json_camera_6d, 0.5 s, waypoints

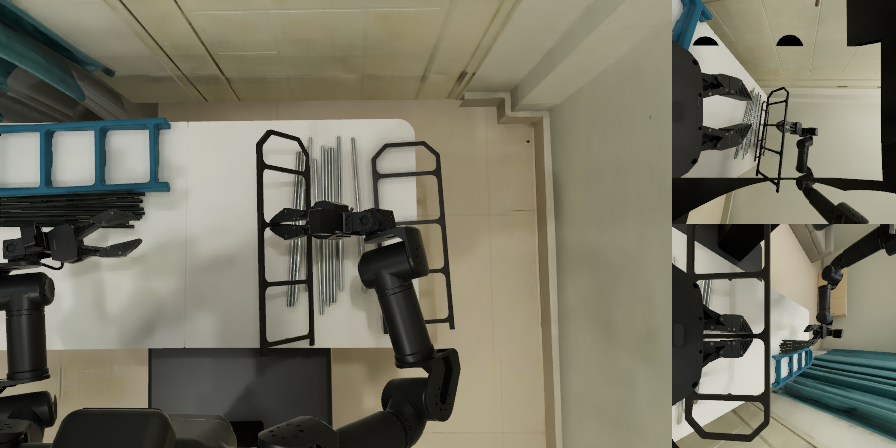R -131 2 1210, -83 7 56, -3 -100 7, 11. L -453 13 1214, 96 -23 15, 25 96 -13, 48. Camera 1434, 0 -9 -100
{"right": {"position": [-0.131, 0.002, 1.210], "rotation": [-0.561, -0.044, -0.827, -0.031, -0.997, 0.074], "gripper": 0.011}, "left": {"position": [-0.453, 0.013, 1.214], "rotation": [0.110, -0.164, -0.980, 0.249, 0.960, -0.133], "gripper": 0.048}}

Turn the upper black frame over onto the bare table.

{"right": {"position": [-0.181, 0.000, 1.181], "rotation": [-0.418, -0.052, -0.907, -0.027, -0.997, 0.069], "gripper": 0.000}, "left": {"position": [-0.424, 0.008, 1.204], "rotation": [0.073, -0.134, -0.988, 0.170, 0.978, -0.120], "gripper": 0.042}}
